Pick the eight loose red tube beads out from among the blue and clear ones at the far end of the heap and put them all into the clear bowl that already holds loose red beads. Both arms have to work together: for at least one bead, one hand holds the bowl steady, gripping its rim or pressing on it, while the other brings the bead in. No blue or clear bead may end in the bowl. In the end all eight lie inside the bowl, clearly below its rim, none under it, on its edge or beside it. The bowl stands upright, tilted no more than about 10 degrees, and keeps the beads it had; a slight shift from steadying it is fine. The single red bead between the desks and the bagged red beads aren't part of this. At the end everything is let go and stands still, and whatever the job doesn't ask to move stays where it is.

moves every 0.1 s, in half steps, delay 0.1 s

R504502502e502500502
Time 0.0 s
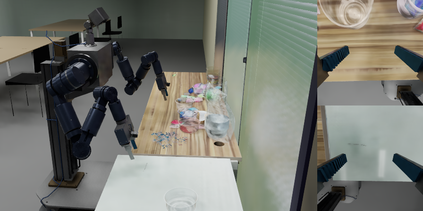C520 R473684592530595500493502400092e419664564 L517684800529596498488501401092e460664827

R515504509502502500500e507504509 L496502502
R530508517506506499500e516506518 L496502504
R545512526508508501500e525508528
R556516534510508501500e534506537
R567518545510508501500e537506542
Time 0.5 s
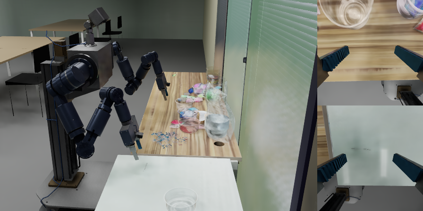C520 R482687598529596504488507401092e424665570 L517684800529596498488501401092e460663827

R576520553510508501500e546504552
R581520560510508503500e548502559
R581522568508508503500e551498565
R584520574506506501500e549494569
R582520578506504501500e550488573
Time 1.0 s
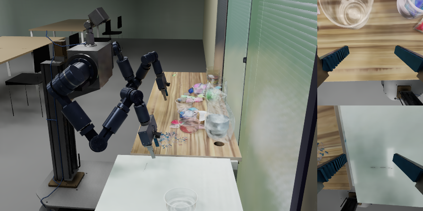C520 R504693615527596509480515403092e437664585 L517684800529596498488501401092e460663827

R579520584504504502500e548484577
R575518589e549478581
R568514590498500500500e545472582
R559514588496498500500e538468580
R553512589494496501500e534464579
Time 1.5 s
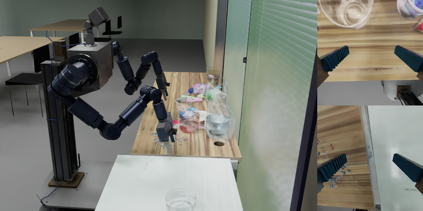C520 R523698638526596509479515403092e448658606 L516684800529596498488501401092e460664827

R545508584492494499500e528462576
R536504577492494497500e521464570
R527504572490492497500e517464567
R522502562490492497500e512464561
R517500552490492497500e510468553
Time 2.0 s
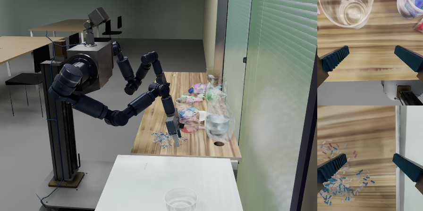C520 R531700657527596502484507402092e454650623 L516684800529596498488501401092e460664827

R513500547490492497500e505472546
R510500535492494497500e503476534
R504500524496496498500e500484524
R503500512e499492514
R502500504e501496506
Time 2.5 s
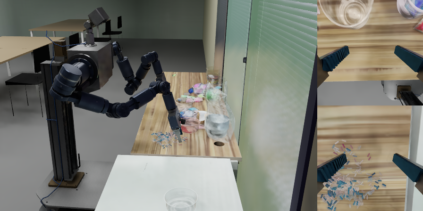C520 R534699666529596497489500401092e455644632 L516684800529596498488501401092e460664827

hold
hold
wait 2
L506500495e504498498
L517500486498504502500e511494493
L530500475498510502500e523490488
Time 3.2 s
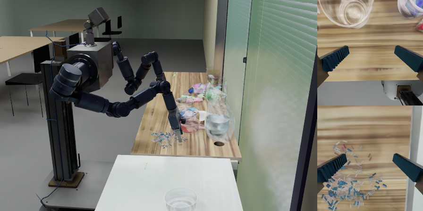C520 R535699667529596497489500401092e455643633 L517684800528596498488501401092e461663827

L544496461496512502500e532484481
L555492452494514503500e542476476
L563490443492518503500e547470471
L567484433490520505500e553462466
L569478427488520505500e557454464
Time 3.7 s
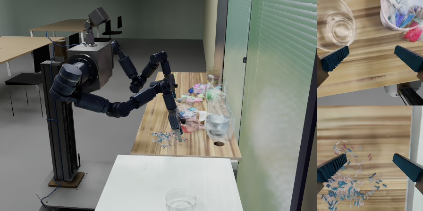C520 R535699666529596497489500401092e455643633 L532683786522597488472495404092e472655819

L570470420486522503500e557448464
L568464417484522504500e554442462
L564458417484520502500e550438461
L556456418484520502500e544436463
L548454421484518502500e541434466
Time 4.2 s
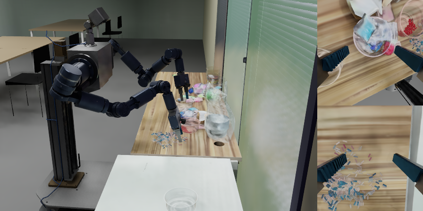C520 R535699666529596497489500401092e455643633 L548675766515595473455482413092e485642810

L541452427486516499500e535436468
L533454434488516499500e529440469
L526458443488512499500e521446474
L519464454490508499500e516456480
L515472466494506499500e511466485
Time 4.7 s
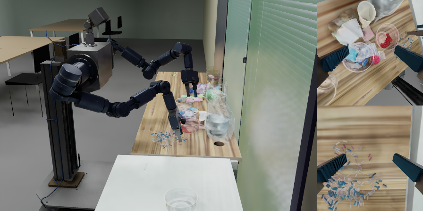C520 R535699666529596497489500401092e455643633 L558663747510590459443471423092e493626802

L508484481496504500500e507478489
L503494494e502492496
hold
hold
hold
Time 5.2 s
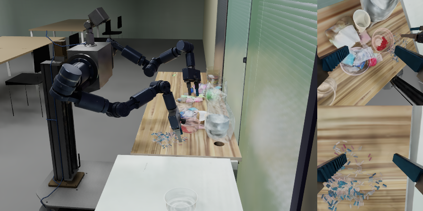C520 R535699666529596497489500401092e455643633 L559661745509590457442470425092e494623800

hold
L502530484e495514490
L506596445e487538469
L502642421e479552456
L496616438e480542464
L495548474e490518485
L499508494
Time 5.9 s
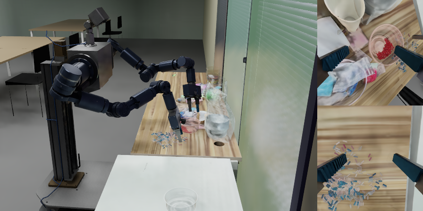C520 R535699666529596497489500401092e455643633 L559685732508590456442469425092e491631793

hold
hold
hold
R498506500498508500460 L500510498500500500460
R496512498498514500460 L502518496500500500460
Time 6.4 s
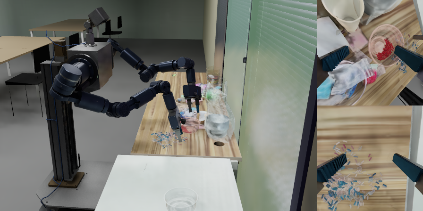C520 R534700666529596496487500401073e455643633 L560685731509589456442469425073e491631793

R498508498500510500460 L502512498500500500460
R498508500500510500460 L500512496500500500468
R498508500500512500472e507496489 L502516496500500500484
R498508500500510500489e509494485 L502514496500500500495
R500508496500510500500 L502512496
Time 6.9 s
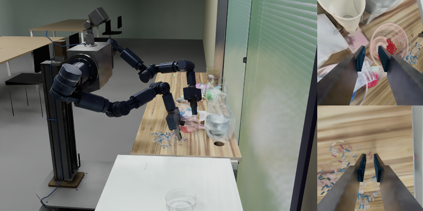C520 R534702667528596493476500403013e455642634 L560689730509589456442469425025e491632792

R500508498500510500500 L502512496
R498506500500508500500 L500512496
R498506500500508500500 L500510496
R500506498500508500500 L502510496
R500504500500506500500e509494489 L502510496
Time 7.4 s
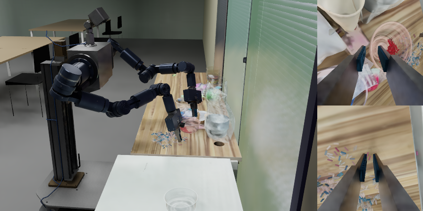C520 R533704666528596491469500405013e456642634 L560692729509589456442469425024e490632791

R500504500500506500500e511492487 L500508498
R500506498500506500500 L500506498
L502506498
R500502500500504500500 L502506498
R498504500
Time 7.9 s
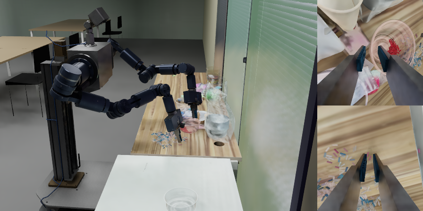C520 R533705666527596489463500407012e457640633 L560694728509589456442469425024e490632790

R498504500500504500500 L500504498
Re507492493 L500504498
R500502500500504500500e509492491 L500504498
R500504498 L500504498
R500502500500504500500 L502506500
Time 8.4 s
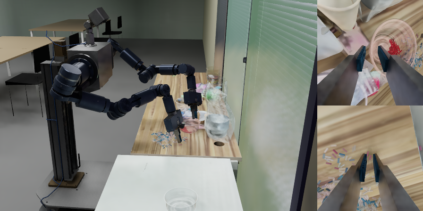C520 R533706666527596488461500408012e458639633 L560695728509589456442469425024e490632790

R500502498 L502506500
R502502498500504500500 L500504498
R500504500 L500504498
R500502500500504500500 L500504498
R500502500e507492493 L500504498
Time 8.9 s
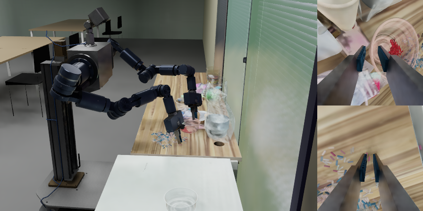C520 R533707665526596487458500409012e458639633 L560696727509589456442469425024e490632789

Re509492491
L500502500500500500481
L500500500500500500481
L500500500
hold
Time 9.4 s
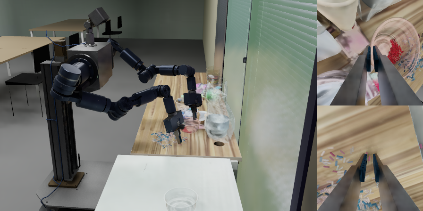C520 R533707666526596487457499410012e459638632 L561697727509589456442469425005e490632789

hold
hold
L500500500500500500506
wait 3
R500502500
R500504500
R500506500
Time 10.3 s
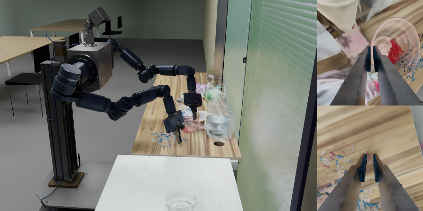C520 R533707666526596487457500410012e459638632 L561697727509589456442469425005e490632789

R500506500
R500504500
R500504500
R500506500
hold
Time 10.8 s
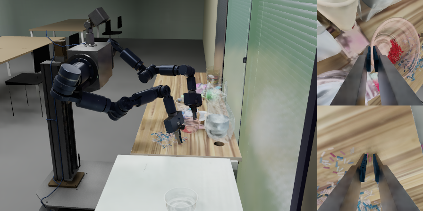C520 R534708666527595487457500410012e459637632 L561697727509589456442469425005e490632789

Re505494493
Re505494493
hold
hold
hold
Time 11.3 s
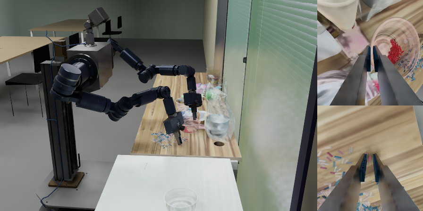C520 R533709666526596487457500410012e459637632 L561697727509589456442469425005e490632789

hold
hold
hold
hold
R500504500
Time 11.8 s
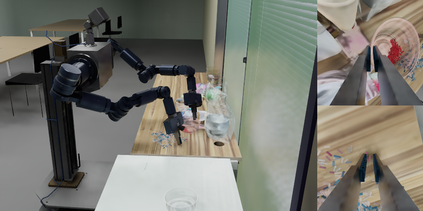C520 R533709666526596487457499410012e459637632 L561697727509589456442469425005e490632789

R500506500
R500504500
R498504500
R498504500
hold
hold
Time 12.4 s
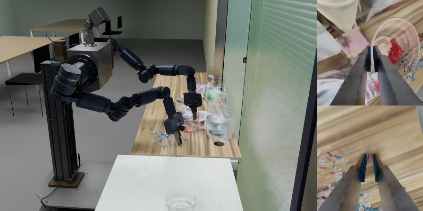C520 R533709666527596487457500410012e459637632 L561697727509589456442469425005e490632789

hold
hold
R500500500500502500493
R500500500500502500493
hold
hold
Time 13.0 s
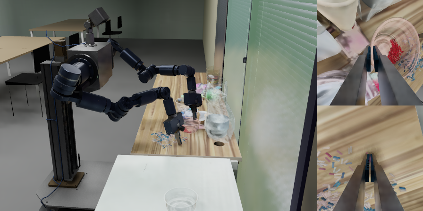C520 R533710666527596487456500410002e459637632 L561697727509589456442469425005e490632789

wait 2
R500494502
R500488500
R505484506
R507480513
R505486510
R500494504
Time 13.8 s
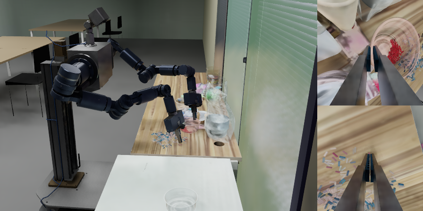C520 R534706667527595486456499410002e460635634 L561697727509589456442469425005e490632789

R500500500
hold
hold
R498500498500500500510
R498500496500500500510
hold
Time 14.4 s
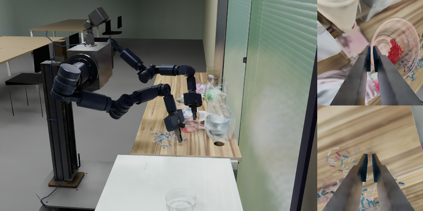C520 R534706668527595487456500410012e460635634 L561697727509589456442469425005e490632789

R499502494
R499502494
R497502494
R497502494
R499502494
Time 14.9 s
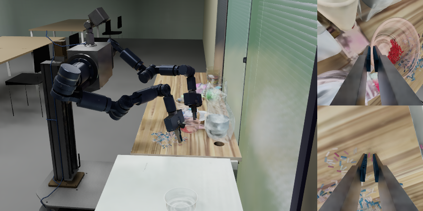C520 R534706667527595487456500410012e460636632 L561697727509589456442469425005e490632789

hold
Re505496491
Re505496491
hold
hold
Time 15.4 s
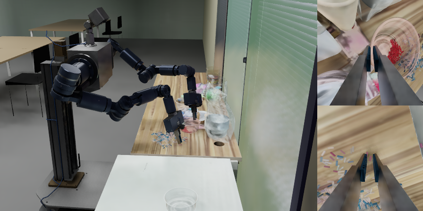C520 R533707666526596487456499410012e460636631 L561697727509589456442469425005e490632789

hold
hold
hold
hold
hold
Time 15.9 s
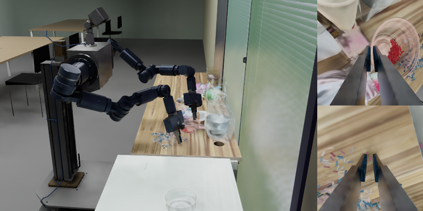C520 R533707666526596487456499410012e460636631 L561697727509589456442469425005e490632789

R498500504498496500500e500496502
R497500508492488501500e505484510
R499500510488482501500e508470515
R501500506484480502500e508464521
R506498497484484502500e504464524
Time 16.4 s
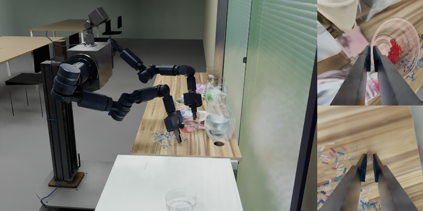C520 R533707667527595483465493407012e461632633 L561697727509589456442469425005e490632789

R511494493486488499500e504470522
R509494493492492499500e501482510
R504498498e502496502
hold
hold
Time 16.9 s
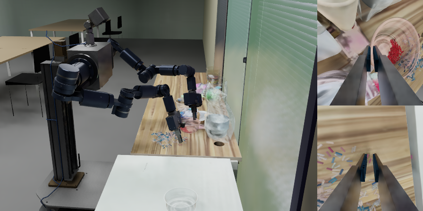C520 R534706666529593477473485405012e462626636 L561697727509589456442469425005e490632789

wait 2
R500500496
R499500494
R499502494
R499502494
R499500494
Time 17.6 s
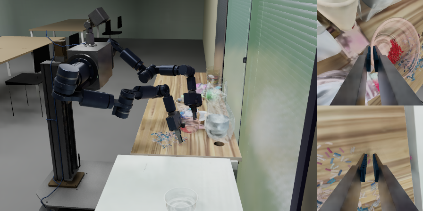C520 R535706665529593477473485405012e463627635 L561697727509589456442469425005e490632789

R499500494
R499502494
R500502496
R500502496
R500502496e496512498
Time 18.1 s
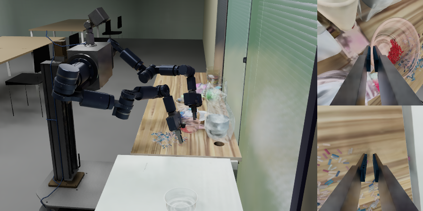C520 R535706664529593477473485405012e464627633 L561697727509589456442469425005e490632789

R500502496e494514499
R498504496
R498504496
R498502496
R500502496
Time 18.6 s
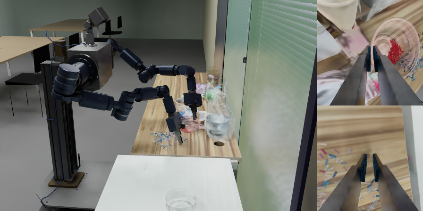C520 R535707663529593477473485405012e463629632 L561697727509589456442469425005e490632789

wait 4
R500502498
R498504500
R498504500
hold
R500504500
